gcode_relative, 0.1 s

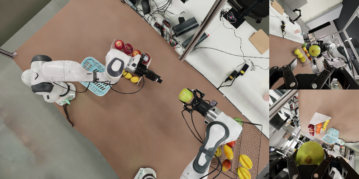R 613 -178 529, -3 88 -47, -87 -26 -42, 79. L 566 -9 557, 35 -92 -17, -30 -29 91, 89. Camera 336 -18 1563, 7 8 -99, 72 -70 0

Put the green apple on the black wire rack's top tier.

T1 G91 G1 X2.7 Y-12.8 Z-1.3 A-2.2 B-0.6 C0.0 S39.5
T2 G91 G1 X-0.8 Y2.6 Z0.3
